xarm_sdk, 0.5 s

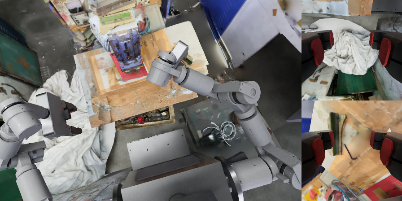R 563 -217 49, 23 -29 -93, -58 73 -37, 106. L 394 413 54, -3 2 -100, -100 0 3, 106. Camera 235 27 1001, 17 -4 -98, -25 -97 0
right.set_servo_cartesian([563.0, -217.1, 48.7, -158.1, 0.1, -141.6])
right.set_gripper_position(850)
left.set_servo_cartesian([394.0, 412.9, 54.3, 178.2, 1.4, -90.1])
left.set_gripper_position(850)

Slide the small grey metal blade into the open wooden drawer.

right.set_servo_cartesian([562.0, -217.1, 45.7, -158.0, -0.1, -141.9])
left.set_servo_cartesian([394.7, 415.1, 54.9, 178.3, 1.2, -89.9])
